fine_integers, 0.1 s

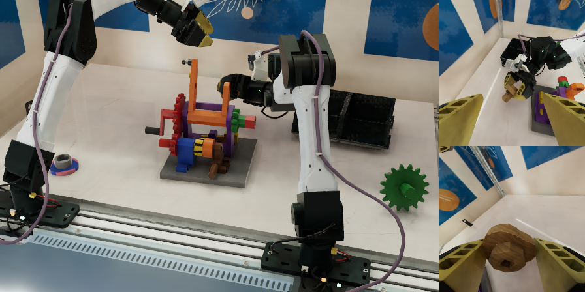R 509 -5 102, 48 85 -23, 71 -53 -47, 64. L 492 50 249, 20 -83 -52, -96 -26 5, 88. Camera -816 -344 756, 82 23 -52, 27 -96 0
50866,-512,10209,-18757,-5361,-11014,6437,49175,5046,24918,18414,-13734,9924,8823

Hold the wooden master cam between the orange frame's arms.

50555,-377,12349,-19046,-4585,-10270,2344,47989,5296,29430,17267,-16476,11935,8846
